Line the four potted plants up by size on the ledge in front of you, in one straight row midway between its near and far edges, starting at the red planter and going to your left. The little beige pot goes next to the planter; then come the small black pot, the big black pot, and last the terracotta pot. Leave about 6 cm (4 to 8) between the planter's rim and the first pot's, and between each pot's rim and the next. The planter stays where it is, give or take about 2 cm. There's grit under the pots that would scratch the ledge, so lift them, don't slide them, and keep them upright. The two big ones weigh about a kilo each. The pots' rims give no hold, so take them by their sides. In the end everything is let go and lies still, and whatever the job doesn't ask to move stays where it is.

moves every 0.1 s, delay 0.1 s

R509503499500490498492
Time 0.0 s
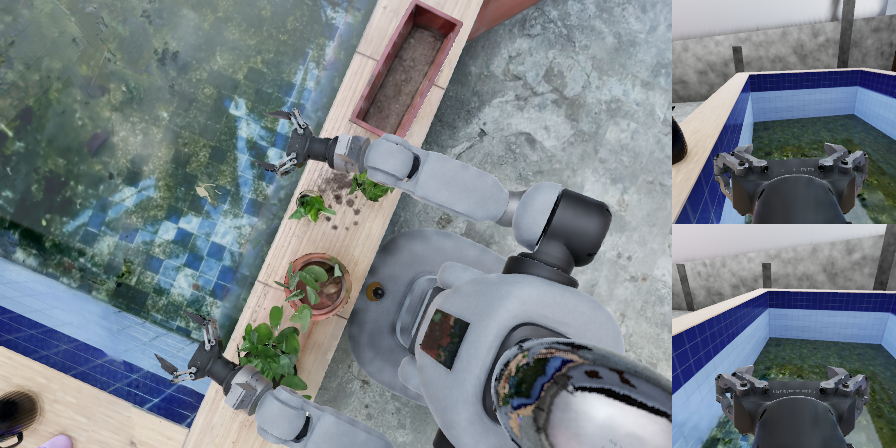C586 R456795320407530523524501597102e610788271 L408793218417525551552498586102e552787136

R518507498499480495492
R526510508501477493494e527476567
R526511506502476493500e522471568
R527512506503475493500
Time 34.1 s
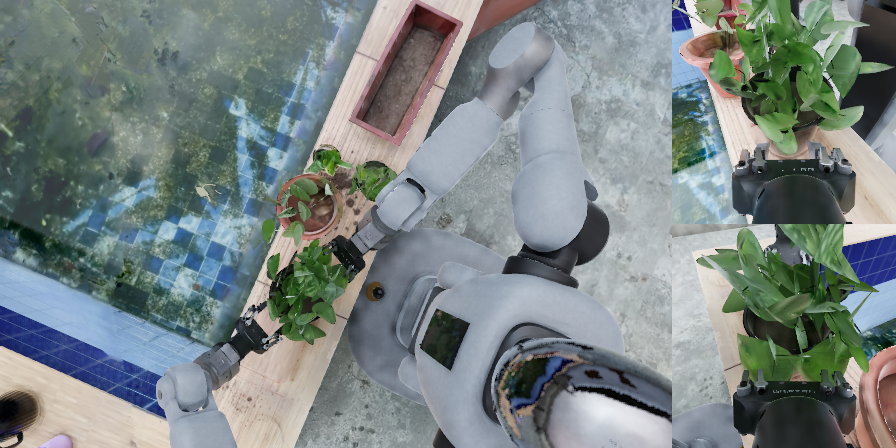C586 R489828244446570453436502577055e590746341 L471830226557567547566496425056e465730122

R521476506 L479469491
R528473514499499501500 L472462486500499502500
R535470524499498502500 L462453486500499503500
R539470531499498502500 L460447490500500503500
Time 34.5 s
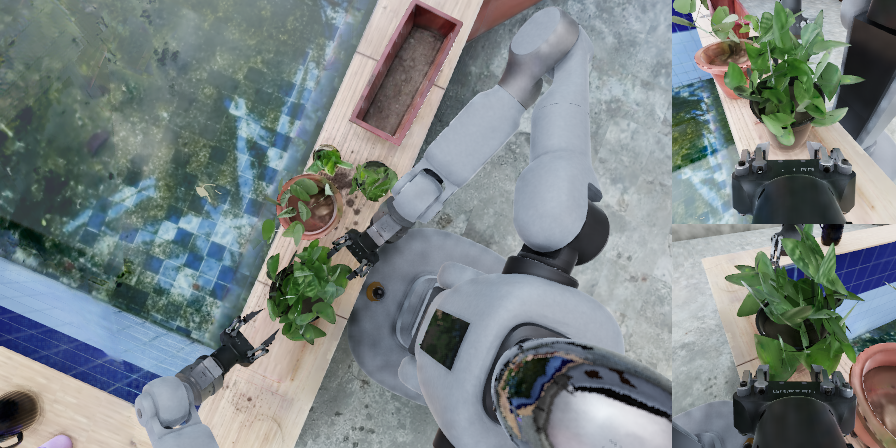C586 R497818248445568451435502576055e599736344 L463818221557568546566495425055e465725119

R538472541499498501500 L462448511499501505500
R535475549499497501500 L467453528497502506500
R525479560502499500500 L484467551498505505500
R518484566503502499500 L494481560498504505500
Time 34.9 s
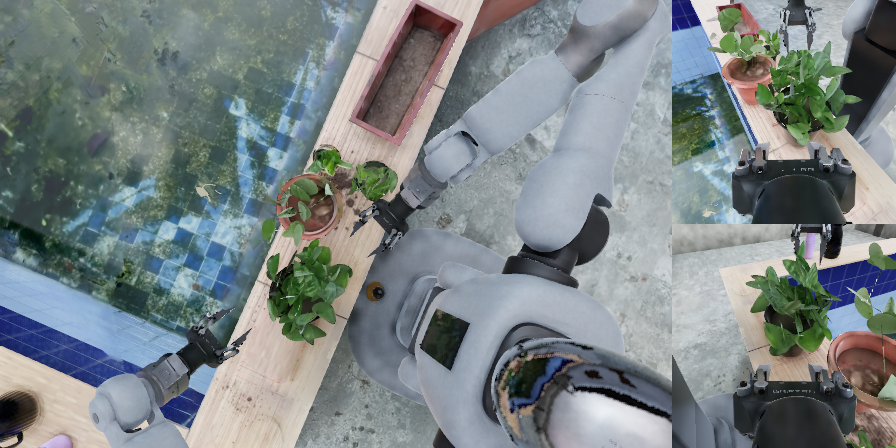C586 R511806263446565447432503573055e616711344 L451800227555573542564496423055e461719124

R509486568505504497500 L505496562498504504500
R506489568507506494500 L508502563498504505500
R498491561509508492500 L513511558498504504500
R494495555510510490500 L516516553499504503500
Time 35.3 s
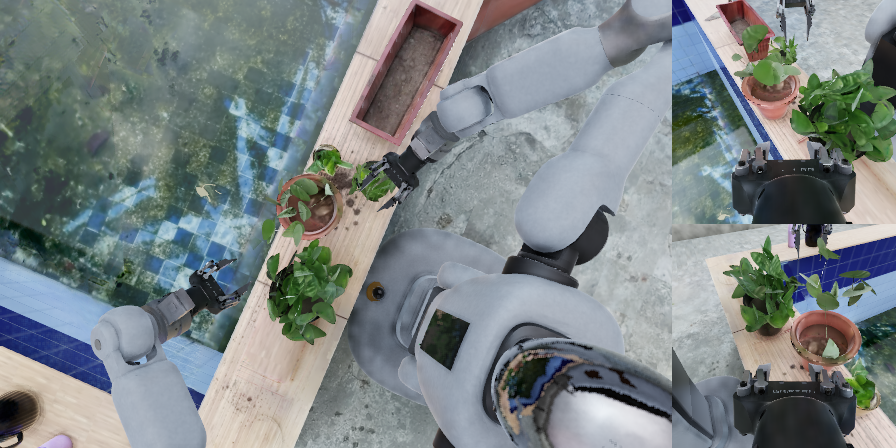C586 R515801287447571454437503577055e625695339 L454798252552577536559498419055e454719144

R485505535508508492500 L515522539e495502539
R479517520506506494500 L515524530498501501500e498502531
R482521504502503497500 L509522517
R486518498 L509518513
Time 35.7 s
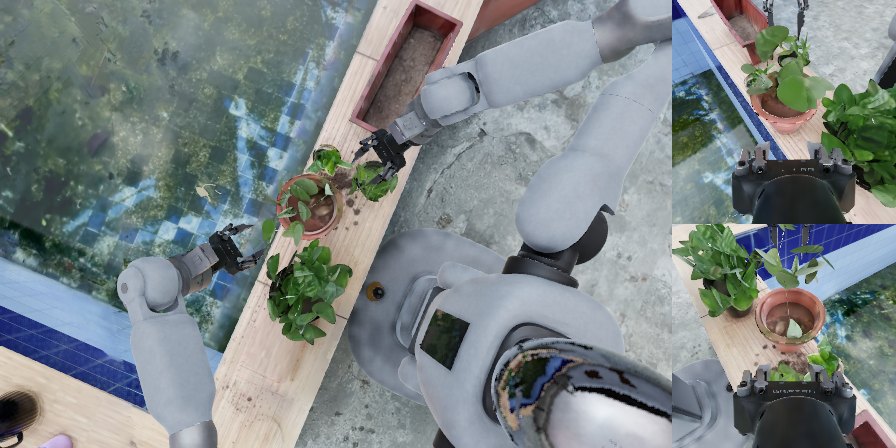C586 R509805300451581467446502584055e624699340 L461806268552579533555498417055e452720160

R495512499 L503512504
R501505500 L501504500
R503502502 L498500500
R503502502 L497500500
